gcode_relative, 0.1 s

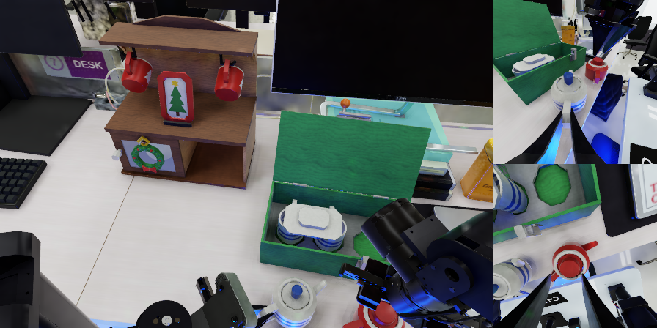R 199 -191 98, 22 -3 -98, -34 -94 -5, 41. L 182 -9 55, 51 -81 -30, -84 -54 0, 11. Camera -17 -6 607, 68 8 -72, 12 -99 0

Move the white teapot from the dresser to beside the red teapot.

T1 G91 G1 X0.1 Y-0.2 Z-0.5 A0.0 B-0.2 C-0.9 S40.9
T2 G91 G1 X-0.5 Y-2.7 Z-0.7 A0.0 B0.0 C-0.5 S0.5
